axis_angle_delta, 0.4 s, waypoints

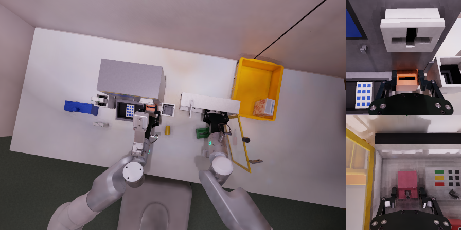R 683 -193 114, 76 0 -65, 0 100 0, 41. L 648 51 107, 85 0 -53, 0 -100 0, 37. Camera 605 -44 812, 5 1 -100, 14 -99 0

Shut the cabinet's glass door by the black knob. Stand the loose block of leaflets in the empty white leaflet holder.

right position: 0.0 0.0 0.0; gripper: 4.0
left position: -5.1 2.8 3.2; rotation: -0.93 0.15 0.33 0.2; gripper: 3.8
